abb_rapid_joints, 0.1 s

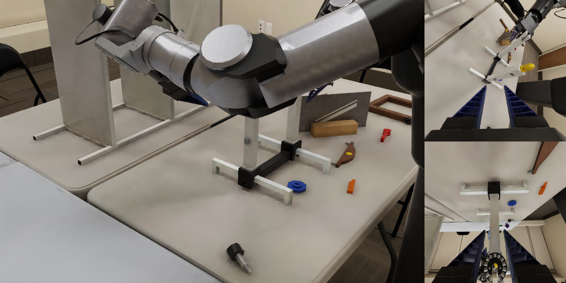R joints -61 -71 69 -88 -133 52 6, 382 -133 177, 1 67 -74, -100 0 -1, 43. L joints -55 50 -18 -59 103 97 129, 431 171 254, -8 -76 -64, -76 -37 54, 43. Camera -206 912 640, 58 -68 -45, -76 -65 0
T_ROB_R: MoveAbsJ [-61.1,-70.8,68.6,-87.7,-133.3,51.5,5.7], vmax, fine, tool0;
T_ROB_R: g_MoveTo 42.7;
T_ROB_L: MoveAbsJ [-55.4,50.0,-18.2,-58.9,103.2,97.5,129.1], vmax, fine, tool0;
T_ROB_L: g_MoveTo 43.0;

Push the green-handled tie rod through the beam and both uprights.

T_ROB_R: g_MoveTo 43.0;
T_ROB_L: MoveAbsJ [-54.6,49.0,-15.5,-59.4,99.8,97.2,122.8], vmax, fine, tool0;
T_ROB_L: g_MoveTo 42.7;
